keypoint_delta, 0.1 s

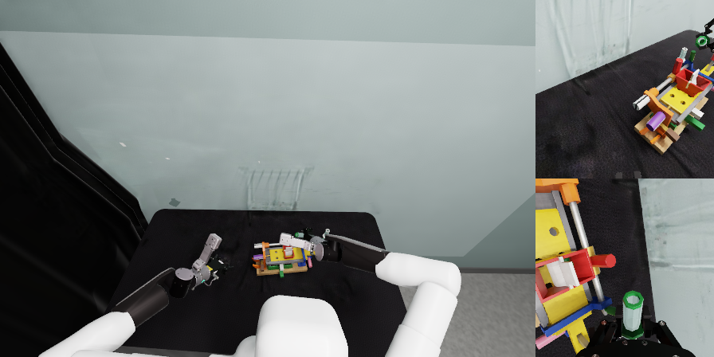R 180 1001 638, -23 68 70, 15 -68 71, 21. L -143 1020 519, 46 62 64, 81 0 -58, 13. Camera 1197, 2 71 70, 100 -3 0

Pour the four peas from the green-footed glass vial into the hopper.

R533465508495475525496503494 L500500500504500497496500503
